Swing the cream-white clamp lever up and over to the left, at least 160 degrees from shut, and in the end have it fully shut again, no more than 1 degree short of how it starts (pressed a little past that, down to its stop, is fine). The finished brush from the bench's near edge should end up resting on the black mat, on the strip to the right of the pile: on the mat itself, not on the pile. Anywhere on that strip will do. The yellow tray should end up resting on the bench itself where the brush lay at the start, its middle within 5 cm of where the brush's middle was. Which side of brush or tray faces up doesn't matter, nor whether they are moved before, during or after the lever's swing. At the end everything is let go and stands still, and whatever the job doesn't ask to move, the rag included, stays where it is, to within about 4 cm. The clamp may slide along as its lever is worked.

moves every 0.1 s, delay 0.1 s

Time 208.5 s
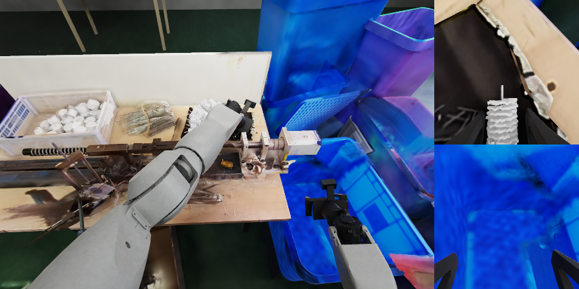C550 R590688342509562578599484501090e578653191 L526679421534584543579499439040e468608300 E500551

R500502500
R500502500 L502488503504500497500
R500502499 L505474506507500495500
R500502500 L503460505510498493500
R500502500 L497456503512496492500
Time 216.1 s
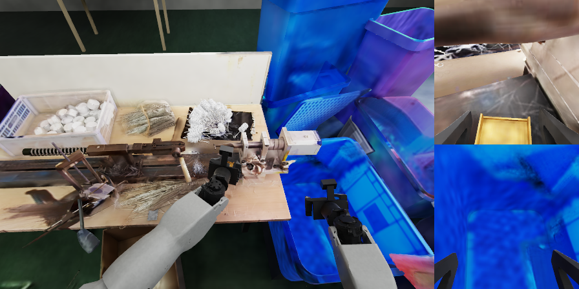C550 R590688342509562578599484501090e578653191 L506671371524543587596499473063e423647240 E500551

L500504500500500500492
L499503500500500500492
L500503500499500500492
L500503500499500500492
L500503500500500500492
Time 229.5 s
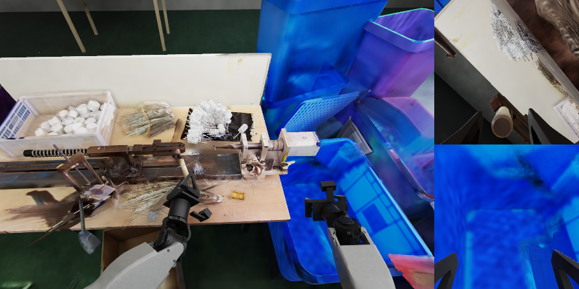C550 R594685342509562578599484501090e582647191 L475650344509512599433575497044e396630211 E500551

L500499501500500500495
L500498501500500500492
L500498501500500500492
L500498501500500500492
L500498501500500500492
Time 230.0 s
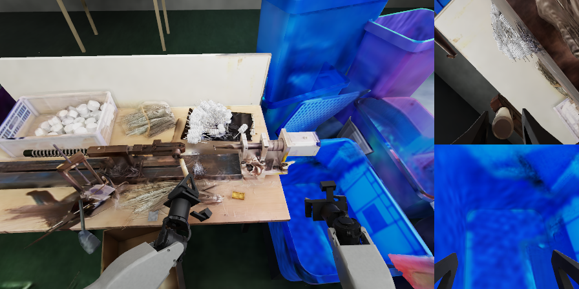C550 R594685342509562578599484501090e582647191 L475650344509513599434575497030e396630211 E500551

L500498501500500500492
L500498501500500500492
L500498501501500500492
L500498501500499500492
L499499501500499500493
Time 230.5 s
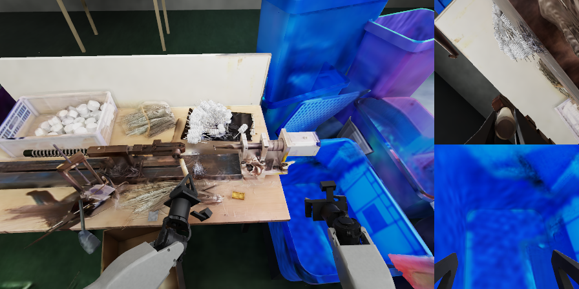C550 R594685342509562578599484501090e582647191 L475650344510512599434575497018e396630211 E500551

L499499501500499499495
L500499501500500499495
L502496500500500491506
L504494500500500483500
L506493500500500480500
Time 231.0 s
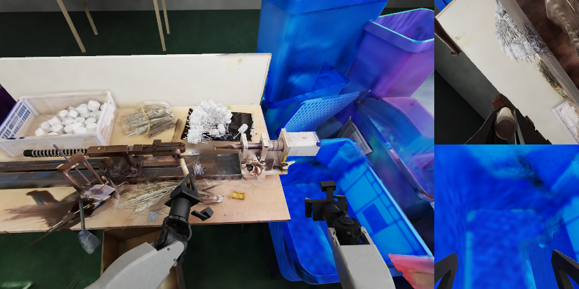C550 R594685342509562578599484501090e582647191 L476649344511510599443582498018e398631210 E500551

L506492500500499479500
L505492499500499479500
L504492498500499479500
L503492498500499479500e521510482
L502492499500499479500e522510483
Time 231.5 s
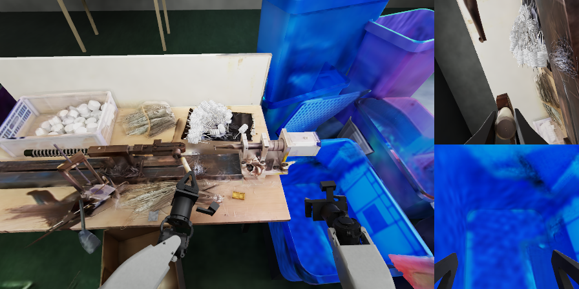C550 R594685342509562578599484501090e582647191 L478644344514504599476597500018e405635204 E500551

L502491500500499479500
L502492498500500479500
L500491499500500479500
L499491499500500479500
L498491499500499479500
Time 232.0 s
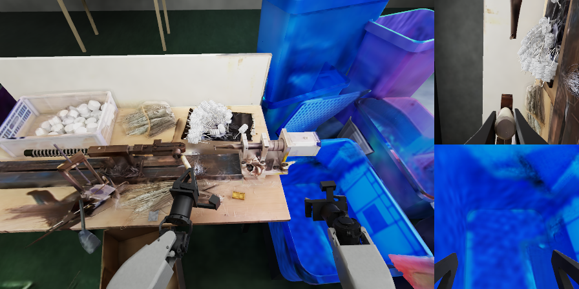C550 R594685342509562578599484501090e582647191 L479639344515497599513599501018e415639197 E500551

L498491499499499479500
L497492499499499479500
L496493499499499479500
L496492500500500479500
L495493500500500479500
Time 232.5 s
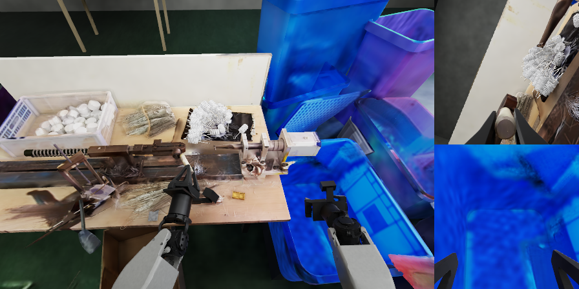C550 R594685342509562578599484501090e582647191 L477635344512491599549587502018e425642192 E500551

L494493500500499479500
L494493499500499479500
L493493499500499479500
L493494499500500480500
L492494499500500480500
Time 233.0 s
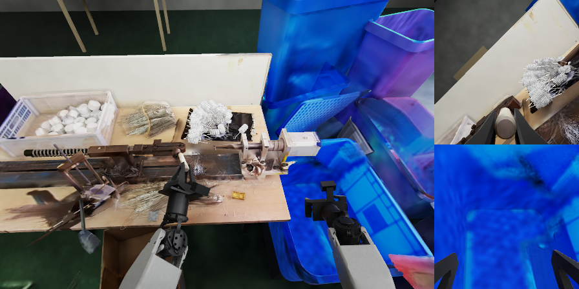C550 R594685342509562578599484501090e582647191 L474631344508485599577564503018e435644187 E500551

L491495499500499479500
L490495500500499479500
L491495500500499479500
L490496500500500480500
L490497499500500480500
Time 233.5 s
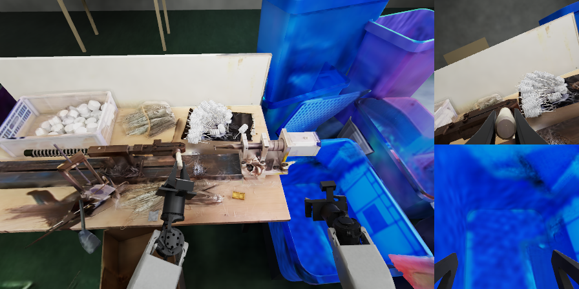C550 R594685342509562578599484501090e582647191 L470628344502482598595531504018e444646184 E500551

L490498499500500480500
L490498500500499479500
L490499500500499479500
L490500500500500479500
L490501499500500480500
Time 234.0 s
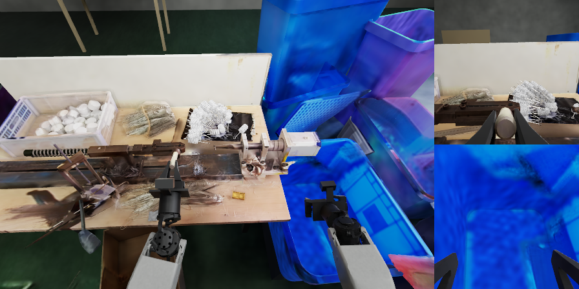C550 R594685342509562578599484501090e582647191 L465628344495481598600494504018e453646182 E500551

L490502499500500480500
L490503499500500480500
L490503500500500480500
L491503500500500481500
L491504500500499483500
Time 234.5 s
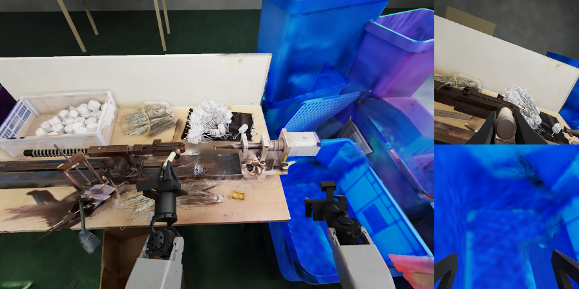C550 R594685342509562578599484501090e582647191 L460629343489482598591460503018e460646181 E500551

L493504499499499487500e497498499
L494504499499500487500e493498499
L492504500500500487500
L494503500500500488500
L496503500499500493500
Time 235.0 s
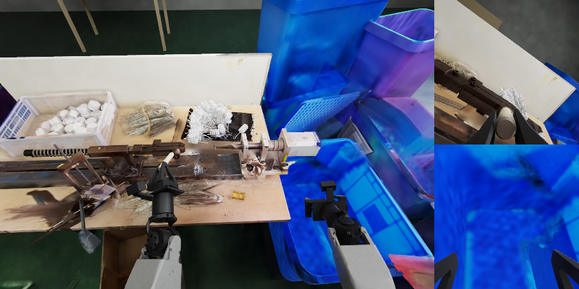C550 R594685342509562578599484501090e582647191 L457630343485485598579439503018e461646181 E500551

L499502500e495498500
Le493498500
L498501500
hold
hold
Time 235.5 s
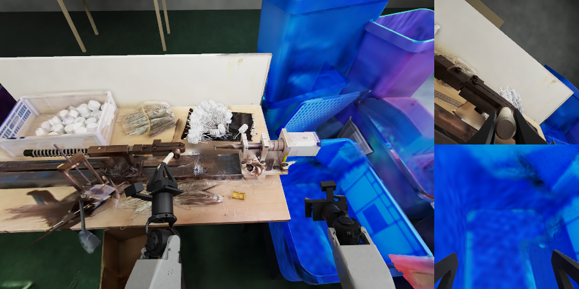C550 R594685342509562578599484501090e582647191 L457631343485485598578437502018e460646181 E500551

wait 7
L503497500500500508500
L506495500499500517500
L507494500499500521500
L508495501499500520500
L509495501499500520500
L509496501499500520500
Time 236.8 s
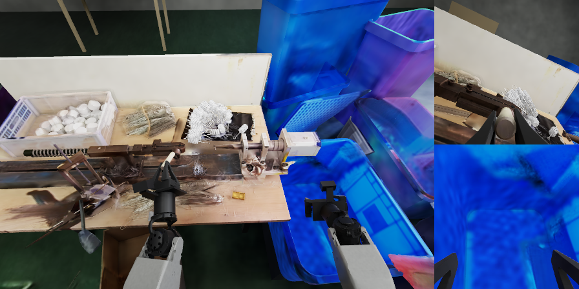C550 R594685342509562578599484501090e582647191 L460629343489482598594466504018e454646182 E500551

L509497501499500520500
L508497501499501520500
L508498500499501520500
L509499500499501520500
L510499501499500520500
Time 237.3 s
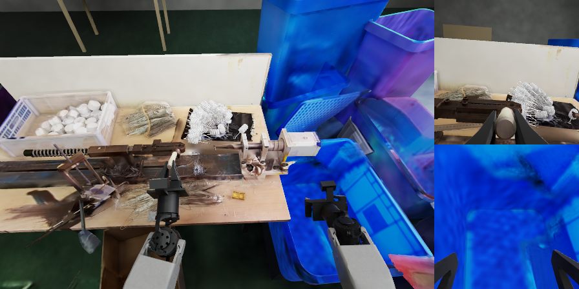C550 R594685342509562578599484501090e582647191 L465628344496481598600500504018e446646184 E500551

L510500501499500520500
L509501501499500520500
L508502501499500520500
L508502501499500520500
L508503501498500520500
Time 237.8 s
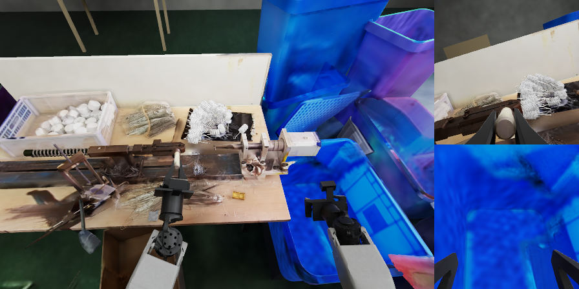C550 R594685342509562578599484501090e582647191 L470628344502482598593535505018e438645186 E500551

L508504501498501520500
L508504501498501520500
L508505501499501521500
L507506501499501521500
L506506501499501520500
